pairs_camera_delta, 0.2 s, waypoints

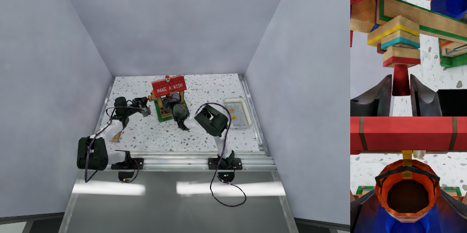R -31 -131 995, -28 -86 43, 96 -27 8, 61. L -190 -108 939, 73 -46 50, 18 84 51, 18. Camera 932, -5 -51 -86

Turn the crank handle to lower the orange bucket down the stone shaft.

R: position x=-3 y=-6 z=+3 rotation rx=+0.7 ry=+0.2 rz=-0.3 grip=-40 | L: position x=+0 y=+0 z=+0 grip=-6
